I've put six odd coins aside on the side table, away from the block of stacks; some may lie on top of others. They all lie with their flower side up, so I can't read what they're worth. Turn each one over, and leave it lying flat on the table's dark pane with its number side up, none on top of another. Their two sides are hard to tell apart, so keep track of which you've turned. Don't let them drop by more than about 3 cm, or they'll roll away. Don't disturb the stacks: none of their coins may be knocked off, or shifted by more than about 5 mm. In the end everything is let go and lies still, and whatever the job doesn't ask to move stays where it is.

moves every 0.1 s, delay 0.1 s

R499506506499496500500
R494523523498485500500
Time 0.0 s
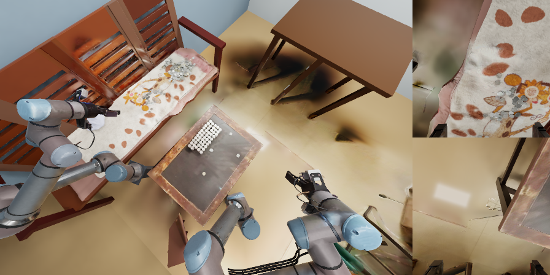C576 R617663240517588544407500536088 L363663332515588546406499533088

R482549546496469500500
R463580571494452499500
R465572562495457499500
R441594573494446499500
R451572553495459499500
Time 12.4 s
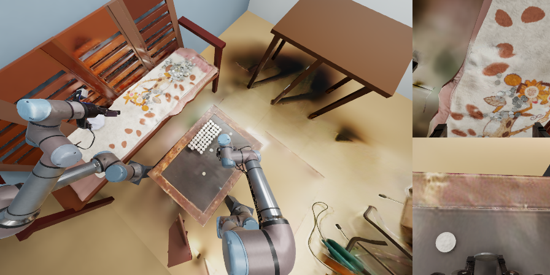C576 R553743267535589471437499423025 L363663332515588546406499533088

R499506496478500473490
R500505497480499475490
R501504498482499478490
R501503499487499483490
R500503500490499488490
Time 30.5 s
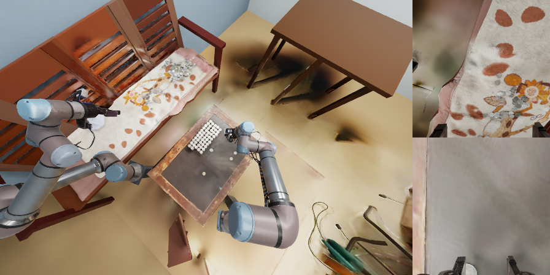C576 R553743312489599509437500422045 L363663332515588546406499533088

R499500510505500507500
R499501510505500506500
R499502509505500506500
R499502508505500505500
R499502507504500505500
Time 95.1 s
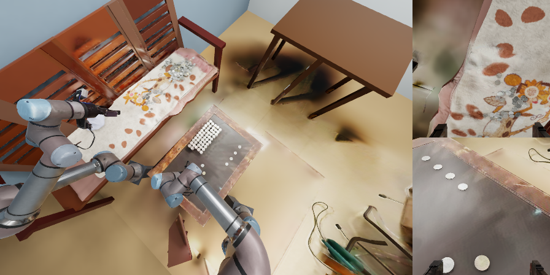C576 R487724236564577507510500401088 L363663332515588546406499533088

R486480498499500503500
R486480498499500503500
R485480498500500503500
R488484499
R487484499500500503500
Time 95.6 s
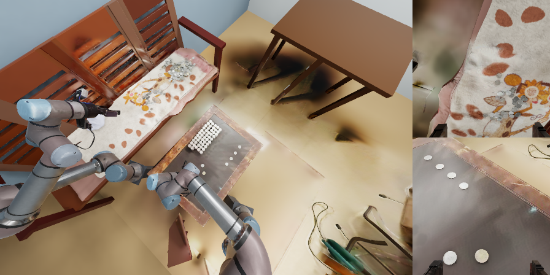C576 R483718235561579506510500401088 L363663332515588546406499533088

R487485499
R485484498500500503500
R484483498
R487487498
R486487498499500502500
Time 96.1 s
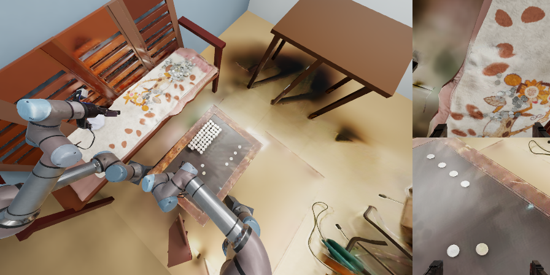C576 R478713235558581506510500401088 L363663332515588546406499533088

R486487498
R485486499499500502500
R484485499499500502500
R487488499
R490492499
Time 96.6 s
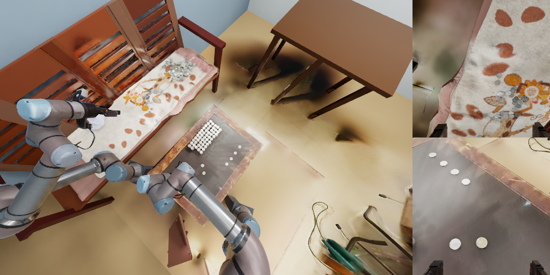C576 R474709234557582506511500401088 L363663332515588546406499533088

R494496499
R497499499
R498500500
hold
hold
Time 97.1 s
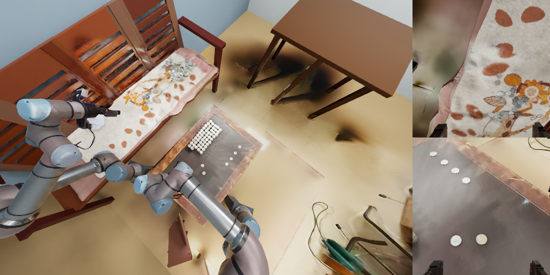C576 R472707234556583506511500401088 L363663332515588546406499533088

hold
hold
hold
hold
hold
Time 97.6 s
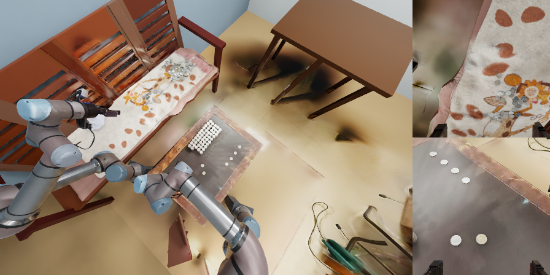C576 R472707234556583505510499401088 L363663332515588546406499533088

hold
hold
hold
hold
hold
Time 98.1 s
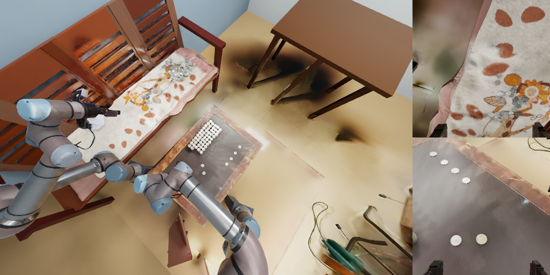C576 R472707234556583505510499401088 L363663332515588546406499533088

hold
hold
hold
hold
hold
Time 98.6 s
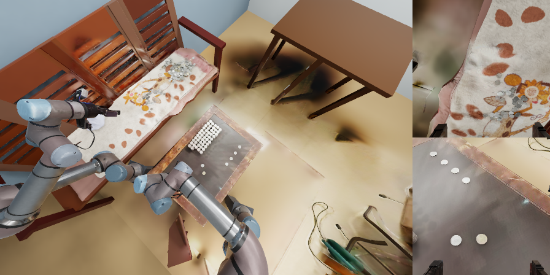C576 R472707234556583505510499401088 L363663332515588546406499533088

done
